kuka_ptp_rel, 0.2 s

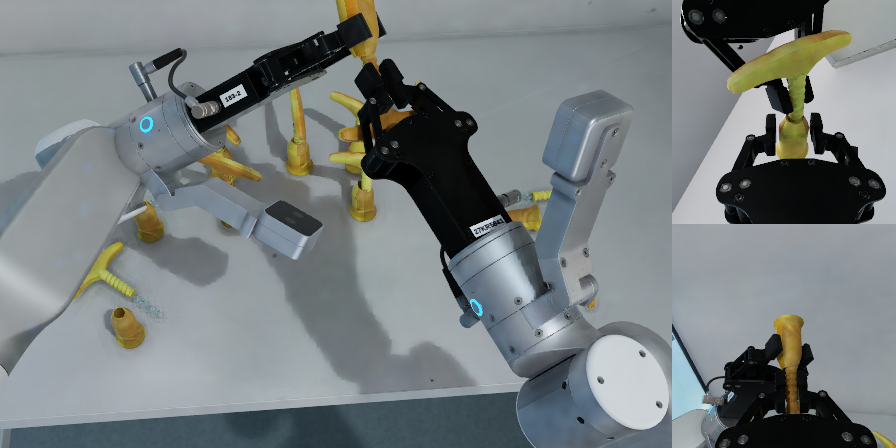R joints 27 16 -22 -114 51 25 -13, 556 -37 397, 84 49 22, 54 -78 -31, 10. L joints -69 18 63 -46 67 -28 61, 586 -20 413, 12 -84 53, 69 -32 -65, 29. Camera 149 1 870, 52 -1 -85, -1 -100 1

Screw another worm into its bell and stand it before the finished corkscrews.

R: PTP_REL {A1 -0.51, A2 -0.46, A3 2.81, A4 2.46, A5 5.83, A6 -0.41, A7 5.37}
R: GRIP(0.0)
L: GRIP(0.0)
